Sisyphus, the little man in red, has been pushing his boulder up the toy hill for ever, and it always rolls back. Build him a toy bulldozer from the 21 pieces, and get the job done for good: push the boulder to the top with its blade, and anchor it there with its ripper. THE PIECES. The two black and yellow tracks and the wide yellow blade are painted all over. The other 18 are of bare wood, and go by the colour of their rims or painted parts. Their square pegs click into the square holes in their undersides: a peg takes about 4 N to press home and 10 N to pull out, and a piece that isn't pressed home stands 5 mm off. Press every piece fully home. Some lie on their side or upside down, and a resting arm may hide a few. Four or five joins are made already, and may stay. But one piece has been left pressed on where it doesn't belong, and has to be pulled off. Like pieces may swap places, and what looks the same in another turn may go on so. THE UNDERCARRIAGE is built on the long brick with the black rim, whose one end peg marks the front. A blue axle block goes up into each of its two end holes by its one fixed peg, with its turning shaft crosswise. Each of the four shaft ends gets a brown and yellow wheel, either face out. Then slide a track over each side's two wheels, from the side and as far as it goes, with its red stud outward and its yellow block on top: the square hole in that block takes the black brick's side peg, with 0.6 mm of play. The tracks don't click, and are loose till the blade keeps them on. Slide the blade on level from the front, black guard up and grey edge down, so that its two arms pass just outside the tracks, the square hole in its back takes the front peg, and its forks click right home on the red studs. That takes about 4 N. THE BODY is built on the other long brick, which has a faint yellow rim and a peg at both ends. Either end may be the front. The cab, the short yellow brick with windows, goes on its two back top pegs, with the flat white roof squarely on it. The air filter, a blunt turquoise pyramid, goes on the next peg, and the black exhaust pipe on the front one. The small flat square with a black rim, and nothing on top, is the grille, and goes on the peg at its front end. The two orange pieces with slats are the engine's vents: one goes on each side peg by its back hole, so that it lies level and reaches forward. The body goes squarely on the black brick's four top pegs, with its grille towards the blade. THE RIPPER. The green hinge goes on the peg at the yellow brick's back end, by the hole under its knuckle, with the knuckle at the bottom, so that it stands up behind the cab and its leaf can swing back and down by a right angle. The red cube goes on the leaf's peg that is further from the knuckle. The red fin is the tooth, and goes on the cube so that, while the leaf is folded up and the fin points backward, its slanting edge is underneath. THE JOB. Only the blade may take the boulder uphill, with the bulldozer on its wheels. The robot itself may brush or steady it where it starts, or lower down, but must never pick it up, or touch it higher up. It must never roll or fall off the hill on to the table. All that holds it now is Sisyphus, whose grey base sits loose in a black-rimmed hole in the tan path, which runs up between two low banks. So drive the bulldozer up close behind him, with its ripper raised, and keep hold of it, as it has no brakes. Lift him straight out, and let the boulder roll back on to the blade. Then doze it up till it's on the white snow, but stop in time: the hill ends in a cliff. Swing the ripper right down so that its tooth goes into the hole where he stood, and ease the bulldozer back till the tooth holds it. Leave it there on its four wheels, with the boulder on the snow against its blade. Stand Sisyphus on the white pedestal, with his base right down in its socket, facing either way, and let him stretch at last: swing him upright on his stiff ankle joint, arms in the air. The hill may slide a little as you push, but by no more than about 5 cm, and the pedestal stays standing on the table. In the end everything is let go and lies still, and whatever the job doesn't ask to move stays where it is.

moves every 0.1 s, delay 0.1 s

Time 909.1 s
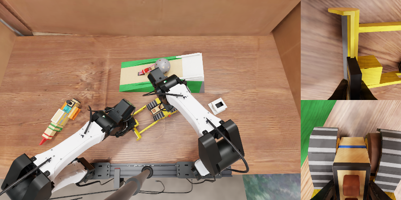C571 R519691316514598514551505414031 L475699290526596513580471553011

R483507488492502511490 L498502498
R483507488492502510490 L497502498
R483507488492502510490 L497502498
R483507488493502510490 L498502499
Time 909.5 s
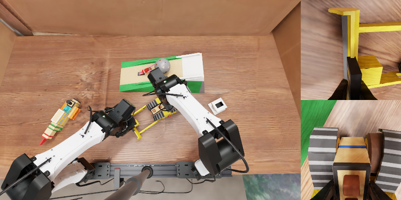C571 R519691316514598514551505414031 L475699289526596513580471553011

R484507488493502510490 L499502499
R484507488493502510490 L500502499
R484507488492502510490 L501501500
R484507488492502510490 L501500501
R484507488493502510490
R483507488493502510490
R484507488493502510490
R484507488493502510490
R484507488492502510490
R484507488492502510490
R484507488493502510490
R484507488493502510490
R484507488493502510490
R484507488493502510490
R484507488492502510490
R484507488492502510490
R484507488493502510490
R484507488493502510490
R500500500500500500490
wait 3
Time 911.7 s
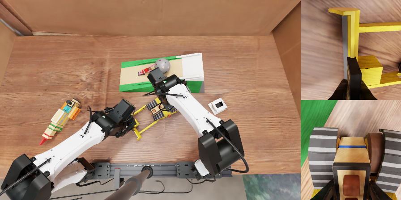C571 R519691317514598514552505414031 L475699289526596513579471554011

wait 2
L504504504503503498491
L506508506506505496491
L507512507509507494491
R499501498 L510516510510509494491
R498501498 L514515512508509496490
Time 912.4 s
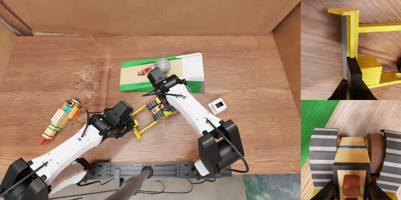C571 R519691317515598515552505415031 L475699289529594517578466553012

R497502497498502502490 L500500500500500500490
R498502497498502503490 L500500500500500500490
R495503495497502504490 L495501496
R495503495497502504490 L495501496
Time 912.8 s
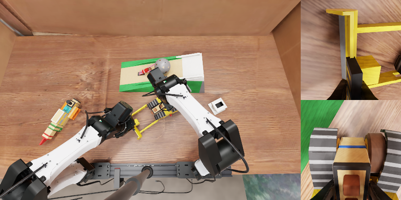C571 R520691318517597517553506415031 L476699291532593520577463551012

R495503495497502504490 L496501497
R495503495497502504490 L499500499500500500490
R495503495497502504490 L500500500
R495503495497502504490
R495503495497502504490
R495503495497502504490
R495503495497502504490
R495503495497502504490
R495503495497502504490
R495503495497502504490
R495503495497502504490
R495503495497502504490
R495503495497502504490
R495503495497502504490
R495503495497502504490
R495503495497502504490
R495503495497502504490
R495503495497502504490 L503506502504501497490
R495503495497502504490 L507512505509503495490
R495503495497502504490 L510518507512504493490
R495503495497502505490 L513524509514506493490
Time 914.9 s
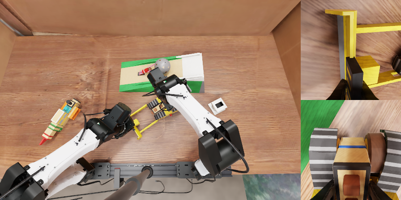C571 R520690318517597517553506415031 L476699291535591524575458550013

R494504494496502505490 L500500500500500500490
R493504492495502506490 L500500500500500500487
R498503495497504504490 L503498504503500498493
R506501499499506501490 L494502497499498501493
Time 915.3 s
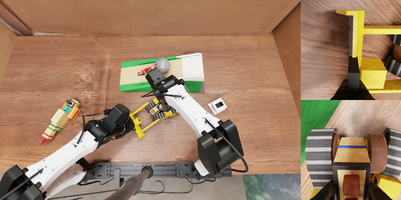C571 R517691317512598516556506417031 L477699291538589525575455548008

R508500499499506500490 L493502497499497502493
R508500499499506500490 L493502497499497502493
R508500500500507500490 L493502497498497502493
R508500500500507500490 L495501498499498501493
R508500500500507500490 L498500500500499500493
R508500500500507500490 L500500500500500500493
R508500500500507500490
